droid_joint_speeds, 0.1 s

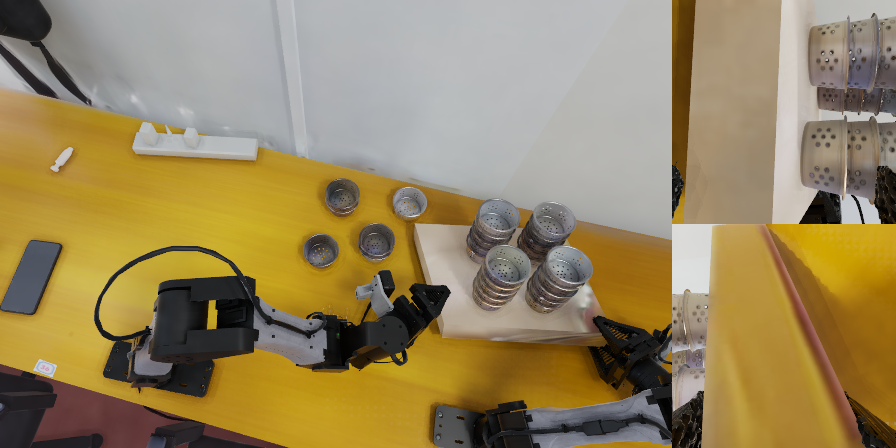R joints -72 121 64 -76 -59 -41, 212 -483 62, 71 59 -38, -36 -16 -92, 61. L joints -77 117 56 39 -30 -104, 200 -174 89, 66 -67 -34, 27 -21 94, 94. Camera -66 -42 946, 42 8 -91, 19 -98 0

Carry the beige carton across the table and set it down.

[0.00, 0.00, 0.00, 0.00, 0.00, 0.00, 0.40, -0.02, -0.01, 0.03, 0.09, -0.03, 0.00, 0.00]
